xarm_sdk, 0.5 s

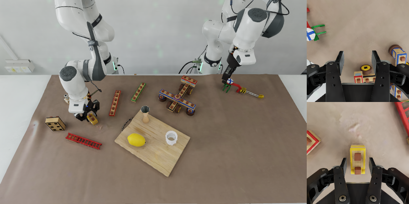R 522 -385 42, 0 1 -100, 68 -73 0, 49. L 400 342 220, 0 0 -100, 77 -64 0, 49. Camera 1043 -50 897, -59 1 -81, 1 100 1
right.set_servo_cartesian([521.8, -384.8, 42.4, -179.8, -0.3, 42.8])
right.set_gripper_position(473)
left.set_servo_cartesian([400.3, 341.7, 220.1, -179.9, 0.2, 50.4])
left.set_gripper_position(478)

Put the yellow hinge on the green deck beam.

right.set_servo_cartesian([520.3, -385.5, 19.1, -179.8, -0.2, 42.7])
right.set_gripper_position(475)
left.set_servo_cartesian([400.5, 341.6, 220.0, -179.9, 0.2, 50.5])
left.set_gripper_position(482)
